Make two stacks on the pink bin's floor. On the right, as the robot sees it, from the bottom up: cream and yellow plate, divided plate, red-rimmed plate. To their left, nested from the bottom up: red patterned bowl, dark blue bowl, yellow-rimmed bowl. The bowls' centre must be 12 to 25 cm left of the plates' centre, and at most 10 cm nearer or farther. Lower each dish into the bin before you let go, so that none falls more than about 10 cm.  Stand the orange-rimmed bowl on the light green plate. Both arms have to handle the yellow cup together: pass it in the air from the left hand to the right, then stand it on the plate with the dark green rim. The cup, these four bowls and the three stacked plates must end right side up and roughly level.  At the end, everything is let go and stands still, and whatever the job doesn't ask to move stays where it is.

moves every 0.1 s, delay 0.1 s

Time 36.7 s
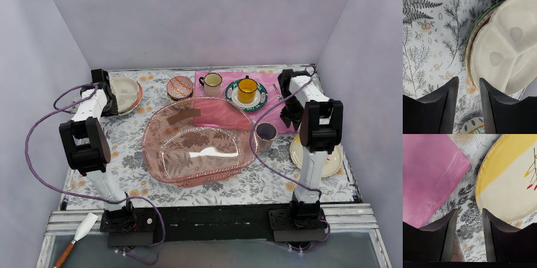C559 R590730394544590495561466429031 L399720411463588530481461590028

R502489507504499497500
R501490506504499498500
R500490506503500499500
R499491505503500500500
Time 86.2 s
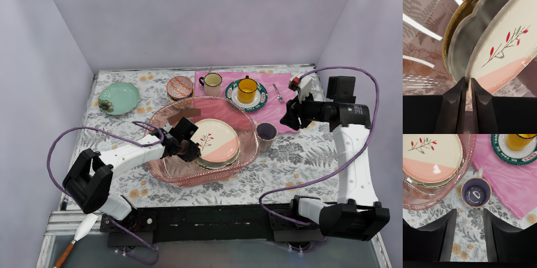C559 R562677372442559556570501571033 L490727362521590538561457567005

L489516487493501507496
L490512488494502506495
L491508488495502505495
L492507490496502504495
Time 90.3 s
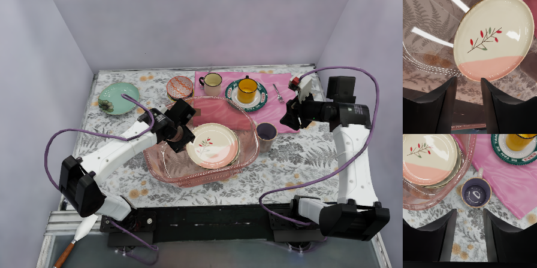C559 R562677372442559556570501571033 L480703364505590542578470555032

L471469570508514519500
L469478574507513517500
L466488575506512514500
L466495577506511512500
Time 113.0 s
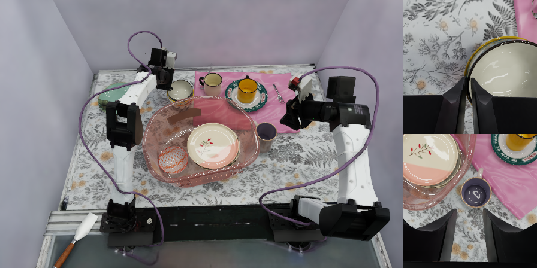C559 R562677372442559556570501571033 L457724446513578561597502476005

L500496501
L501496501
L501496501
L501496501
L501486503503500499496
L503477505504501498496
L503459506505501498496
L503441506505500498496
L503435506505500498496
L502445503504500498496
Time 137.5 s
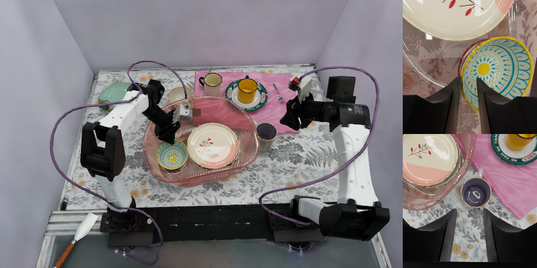C559 R562677372442559556570501571033 L468717372557580484505477403020

L499500505
L499500505
L499500503
L499500501501500501500
L498492500499500502500
L497483499498499502500
L497468509499496502500
L496456518499492501500
L494449536501484501500
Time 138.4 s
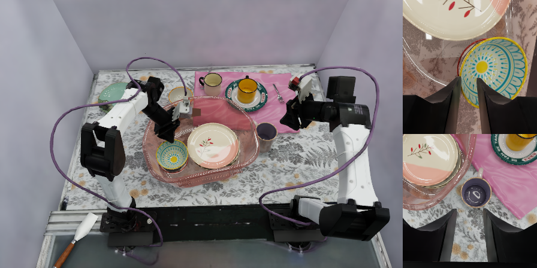C559 R562677372442559556570501571033 L469712373557580485505478403021

L490450546501477501500
L485455559500468501500
L483460567499462501500
L481473575499457502500
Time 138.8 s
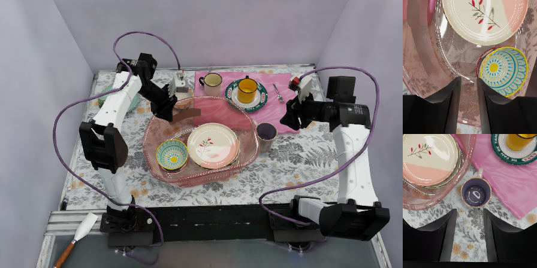C559 R562677372442559556570501571033 L468695388561579501524483405021

L479484579500454503500
L477501581500452503500
L476511586503450503500
L476526588506449502500
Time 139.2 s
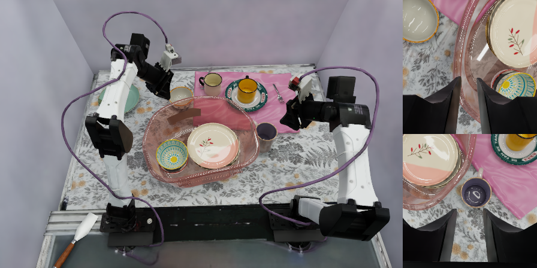C559 R562677372442559556570501571033 L463691409555580523560482422021

L476535590509449501500
L477544588512451500500
L478550587513453500500
L481551577513460500500
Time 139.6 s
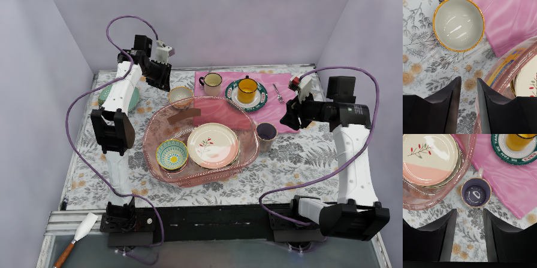C559 R562677372442559556570501571033 L459704428539582543587483453021

L484546567513466500500
L489533550513476500500
L492520538512484500500
L493505530512489501500
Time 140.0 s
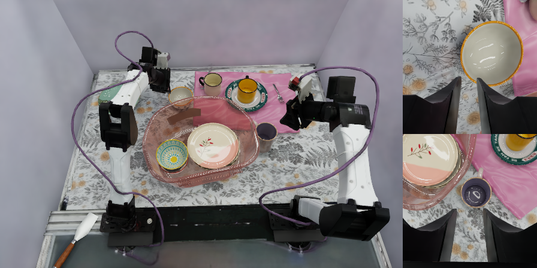C559 R562677372442559556570501571033 L456722440525581553596484478021

L494497526511492501500
L494496521509493502500
L494497518507494502500
L493498515506495502500
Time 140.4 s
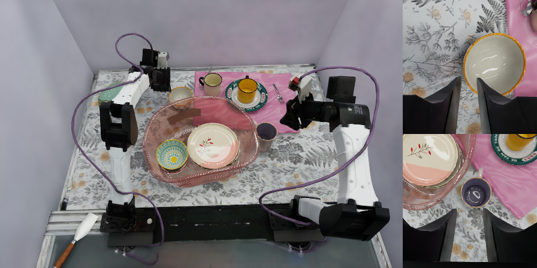C559 R562677372442559556570501571033 L456723443524578557597484481021

L494498514506495502500
L495499513505496502500
L496500510504497502500
L497501506
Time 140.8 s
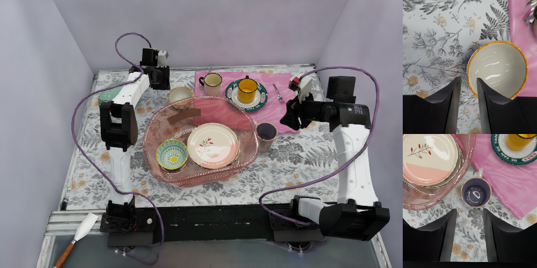C559 R562677372442559556570501571033 L455722445521576561598486483021

L499500503
hold
hold
L501500498
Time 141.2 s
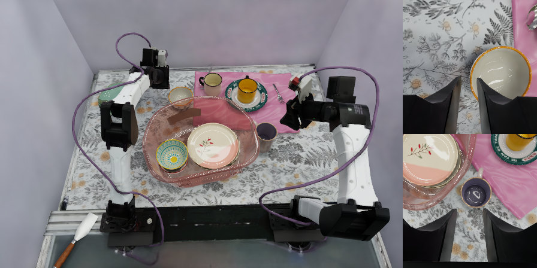C559 R562677372442559556570501571033 L454723447519575563598488485021

L501500498
L501500498
L501499498
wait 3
L501499499
L503505498500501500515
L504511498500501500515
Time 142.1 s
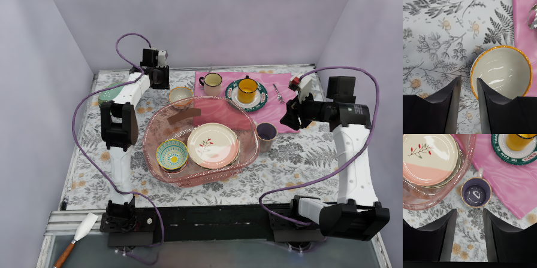C559 R562677372442559556570501571033 L454723447519576562598488485023

L506518498501500500511
L507518500
L507515503504500499500
L506509507504500499500
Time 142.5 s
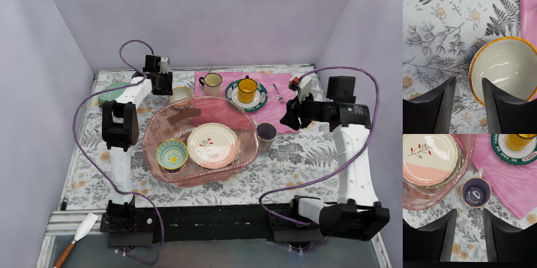C559 R562677372442559556570501571033 L456731443520578559598487484035

L504505509505499499500
L503506509505499499500
L503507506503499500500
L502506505
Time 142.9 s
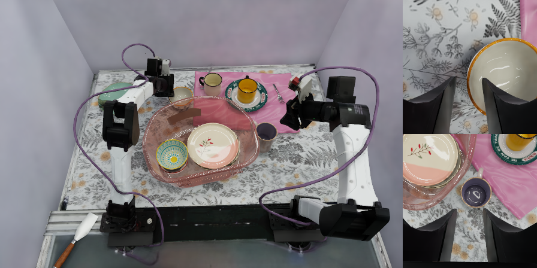C559 R562677372442559556570501571033 L457734444520576561598487484035

L501501506
L501501505
L500502505
L500502505
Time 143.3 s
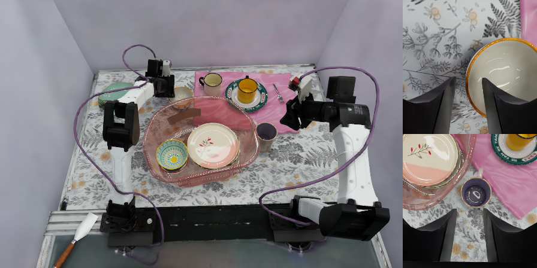C559 R562677372442559556570501571033 L457734444520576562598487484035

L500502504
L500501503
L500498503
L501495503
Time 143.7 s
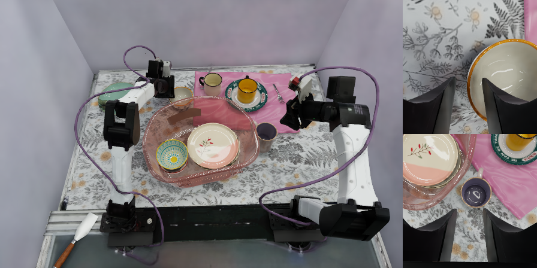C559 R562677372442559556570501571033 L457736445519576562598488484035

L501495502
L501495502
L501496502
L500496502
L500496502
L500496502501500499465
L500496502501500499465
L500497501501500499478
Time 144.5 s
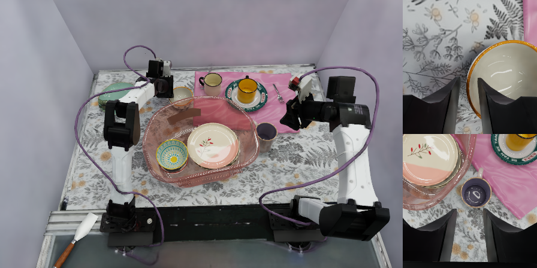C559 R562677372442559556570501571033 L457736445519576562598488485014

L500497501
L500497501
L500497501
L500497501
L500497501
L500497501
L501498500
L501498500
L502498500
L503489502502501499496
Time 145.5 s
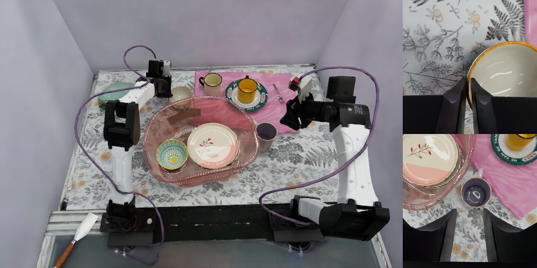C559 R562677372442559556570501571033 L457736445519576563598488485005

L504481505504501498496
L503473505504501498496
L503465506504501498496
L503466506504501498496
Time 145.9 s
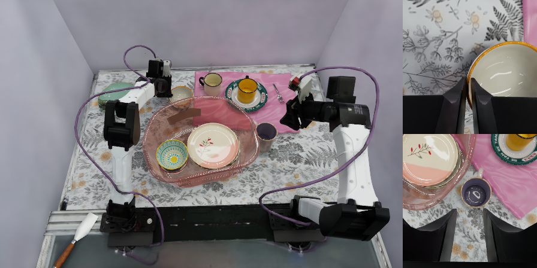C559 R562677372442559556570501571033 L457735446519575563598488485005

L503470504504501498496
L502479499
L501483497
L501483497
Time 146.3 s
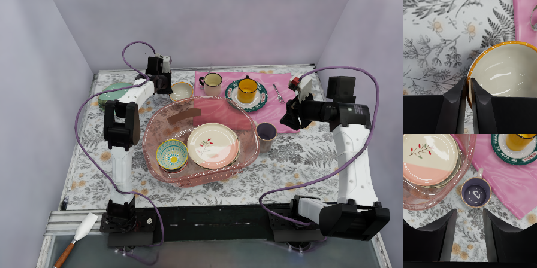C559 R562677372442559556570501571033 L458731448520573565598487484005

L501483497
L501483497
L501484499
L500487500
L500493501
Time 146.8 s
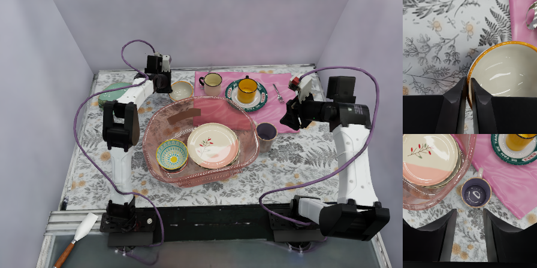C559 R562677372442559556570501571033 L458728447521573565598487483005

hold
L500504501
L500504501
L500503501
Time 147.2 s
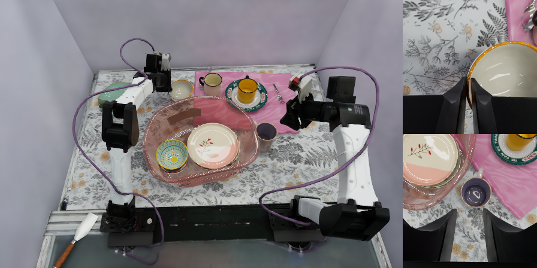C559 R562677372442559556570501571033 L458726447522572566598486483005

L500503501
L500503501
L500503501
L500503501
L500503501
L500503501
L500503501
L500503501
L490500501499497501496
L481497500498495501496
L462490498497489502496
L444484497495485503496
L422476495495480504496
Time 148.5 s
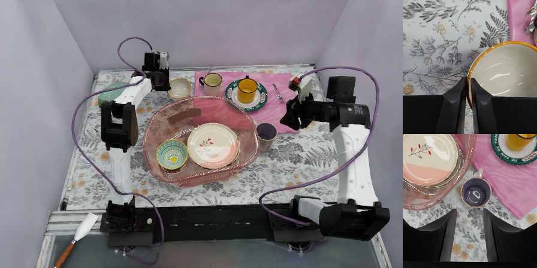C559 R562677372442559556570501571033 L455725447520573566598486486005

L409467494495478505496
L403465492496482504496
L403463489497487503496
L406472487499498502496
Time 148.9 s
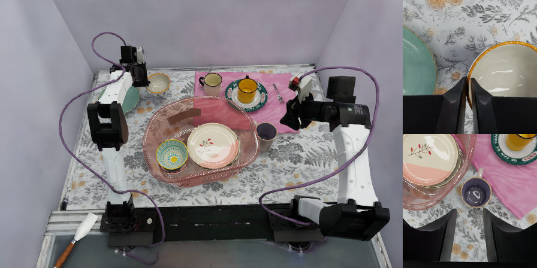C559 R562677372442559556570501571033 L428718449505575566599487507005

L411484486499509500496
L421506486497510500496
L430525489496507500496
L448552490492500501496
